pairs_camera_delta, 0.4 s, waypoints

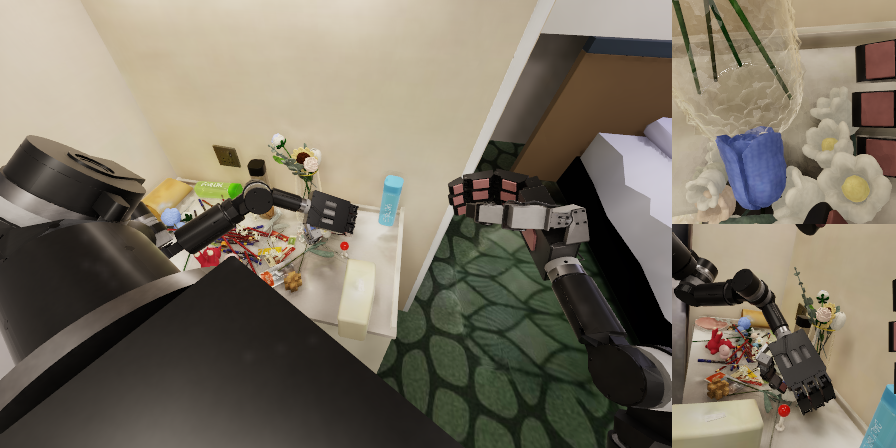R 251 -32 524, -59 -81 -1, 2 -3 100, 83, tips -31 89 164, -3 175 199, -8 199 174, -6 219 146. L -35 27 969, 12 90 43, -63 40 -66, 50, tips -24 -98 157, -27 -150 164, -33 -170 139, -33 -188 111. Base. Head 39 49. Camera 787, 0 -66 -75

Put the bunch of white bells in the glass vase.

R: position x=+0 y=+0 z=+0 rotation rx=+0.0 ry=-0.1 rz=+0.1 grip=-1 thumb thumb_x=-1 thumb_y=+0 thumb_z=+0 index index_x=+0 index_y=+0 index_z=+0 middle middle_x=+0 middle_y=+0 middle_z=+0 ring ring_x=+0 ring_y=+0 ring_z=+0 | L: position x=+3 y=-1 z=+2 grip=-20 thumb thumb_x=+0 thumb_y=+0 thumb_z=-2 index index_x=-3 index_y=+11 index_z=-9 middle middle_x=-3 middle_y=+19 middle_z=-15 ring ring_x=-6 ring_y=+22 ring_z=-15 | base forward=+0 left=+0 turn_left=+0.0 | head pan=-0.1 tilt=-0.1
